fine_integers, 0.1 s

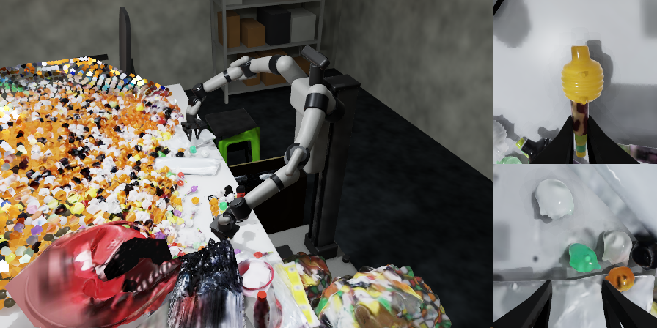R 429 -420 82, 4 20 -98, 94 31 10, 42. L 503 280 21, 1 -21 -98, -62 76 -17, 10. Camera 868 1480 1242, -30 -77 -56, -93 36 0
42949,-42041,8226,-17671,-24752,-2888,4215,50271,27951,2127,10149,-28893,3111,1013

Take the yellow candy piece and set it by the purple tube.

42774,-42653,8038,-17753,-24734,-2698,4306,50342,27700,1976,10114,-28861,3457,0
